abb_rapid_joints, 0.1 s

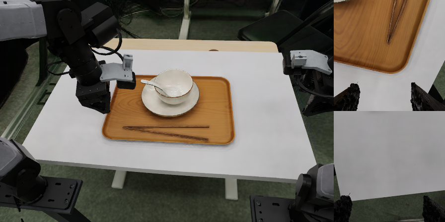R joints -14 79 66 -80 -15 -97, 215 -316 149, 3 27 -96, 99 -13 -1, 70. L joints -34 81 63 -67 3 39, 203 160 121, 3 -9 -100, -96 -27 -1, 53. Camera -167 -67 560, 62 12 -78, 11 -99 -6
T_ROB_R: MoveAbsJ [-14.0,78.6,66.4,-80.2,-15.4,-97.2], vmax, fine, tool0;
T_ROB_R: g_MoveTo 69.7;
T_ROB_L: MoveAbsJ [-34.3,81.4,63.5,-67.2,3.1,38.9], vmax, fine, tool0;
T_ROB_L: g_MoveTo 53.3;

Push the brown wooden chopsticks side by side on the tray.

T_ROB_R: g_MoveTo 70.3;
T_ROB_L: MoveAbsJ [-26.7,76.4,63.0,-70.6,5.3,47.2], vmax, fine, tool0;
T_ROB_L: g_MoveTo 61.9;
